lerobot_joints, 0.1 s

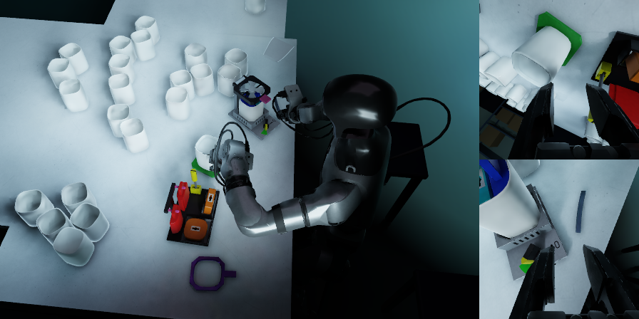R joints 5 -45 10 -33 88 6 -76, 232 -275 60, 54 -44 -72, -73 -67 -14, 31. L joints -81 46 -70 0 33 -6 -59, 357 20 118, 46 -26 -85, -23 89 -40, 37. Camera 58 608 1090, 20 -53 -83, -94 -35 0
{"right_j1.pos": 4.8, "right_j2.pos": -44.7, "right_j3.pos": 9.8, "right_j4.pos": -33.2, "right_j5.pos": 88.0, "right_j6.pos": 6.1, "right_j7.pos": -75.7, "right_grip.pos": 39, "left_j1.pos": -80.7, "left_j2.pos": 46.1, "left_j3.pos": -69.9, "left_j4.pos": 0.3, "left_j5.pos": 32.7, "left_j6.pos": -5.7, "left_j7.pos": -58.8, "left_grip.pos": 46}

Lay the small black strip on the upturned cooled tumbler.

{"right_j1.pos": -8.6, "right_j2.pos": -42.5, "right_j3.pos": 11.3, "right_j4.pos": -14.9, "right_j5.pos": 91.9, "right_j6.pos": 8.5, "right_j7.pos": -82.5, "right_grip.pos": 38, "left_j1.pos": -65.7, "left_j2.pos": 57.8, "left_j3.pos": -59.3, "left_j4.pos": -17.6, "left_j5.pos": 25.4, "left_j6.pos": 9.7, "left_j7.pos": -49.0, "left_grip.pos": 45}
